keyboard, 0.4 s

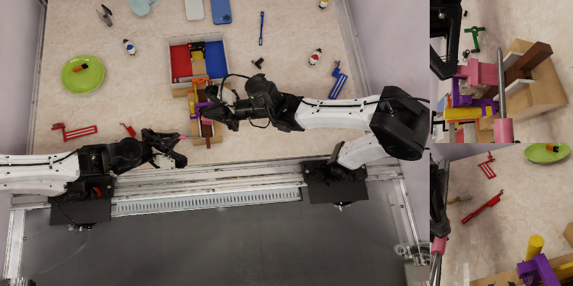R -25 769 312, -92 38 6, 13 15 98, 10. L -116 791 245, 73 45 52, -4 79 -62, 12. Camera 912, 0 96 28, 100 0 0

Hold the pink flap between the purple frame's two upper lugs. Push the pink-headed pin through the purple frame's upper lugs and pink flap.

R> f1 w4 k1 x10 L> x12
